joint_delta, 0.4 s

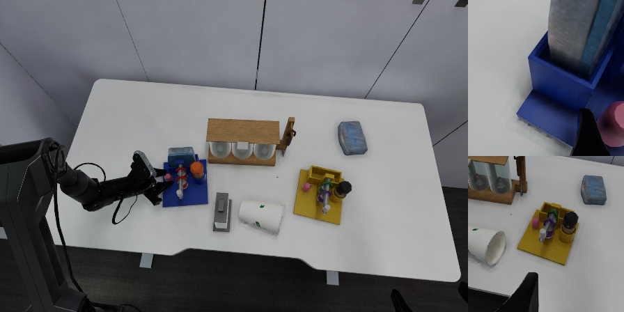R joints 2 2 -27 6 65 -10, 108 -281 367, 80 12 -59, 18 -98 5, 100. L joints 18 141 -50 67 -52 -2, 373 255 39, 49 -59 -64, -76 -65 1, 34. Camera 83 24 858, 42 4 -91, 9 -100 0

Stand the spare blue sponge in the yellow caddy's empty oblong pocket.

R497652458441369535500 L497496502498507499502
